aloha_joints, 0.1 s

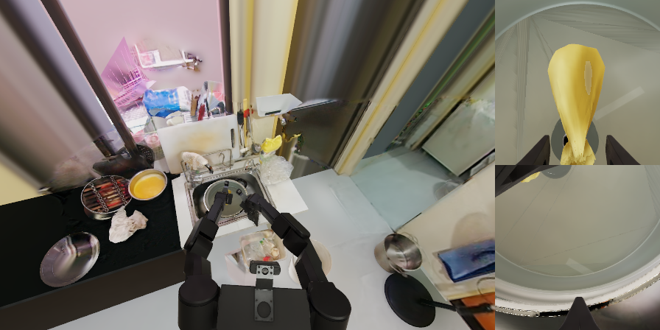R joints -56 -4 64 -38 -45 13 54, 578 86 9, 26 33 -91, 79 -61 0, 0. L joints 46 -13 -35 44 33 5 -52, 640 208 -18, 48 -6 -87, -13 -99 -1, 38. Camera -76 65 1231, 63 1 -78, 5 -100 3
[0.794, -0.224, -0.606, 0.761, 0.579, 0.091, -0.912, 0.38, -0.977, -0.069, 1.113, -0.671, -0.781, 0.234, 0.941, 0.00]

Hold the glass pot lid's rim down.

[0.794, -0.218, -0.613, 0.746, 0.580, 0.074, -0.907, 0.34, -0.978, -0.077, 1.112, -0.646, -0.788, 0.242, 0.948, 0.00]
